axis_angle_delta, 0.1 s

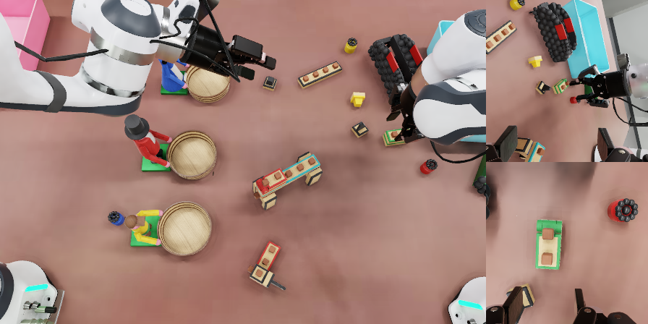R 403 -336 99, -2 4 -100, -97 -24 1, 52. L 443 -11 265, 1 -86 -51, -28 -49 82, 77. Camera -4 -1 896, 36 3 -93, 3 -100 -2

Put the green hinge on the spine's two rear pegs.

right position: 0.7 -2.0 -1.5; rotation: -0.47 -0.33 -0.82 1.8; gripper: 5.2
left rotation: 0.71 0.53 -0.46 0.1; gripper: 7.7
